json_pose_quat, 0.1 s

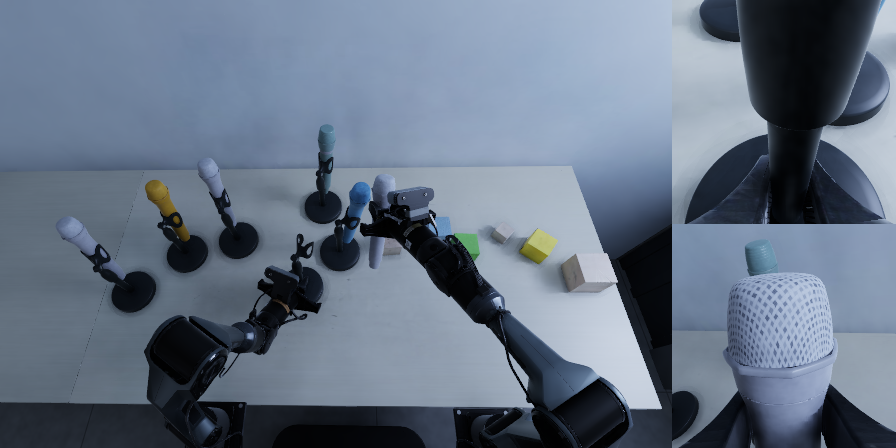R 418 -66 301, 80 44 -41, 35 -89 -28, 38. L 337 126 65, 78 -32 -54, -37 -93 1, 16. Camera 4 1 967, 48 4 -87, 2 -100 -3
{"right": {"position": [0.418, -0.066, 0.301], "rotation": [0.217, -0.835, -0.079, -0.499], "gripper": 0.038}, "left": {"position": [0.337, 0.126, 0.065], "rotation": [0.097, 0.861, -0.162, 0.472], "gripper": 0.016}}

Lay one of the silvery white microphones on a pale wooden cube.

{"right": {"position": [0.420, -0.097, 0.285], "rotation": [0.191, -0.860, -0.049, -0.471], "gripper": 0.000}, "left": {"position": [0.381, 0.136, 0.103], "rotation": [0.097, 0.837, -0.155, 0.516], "gripper": 0.000}}
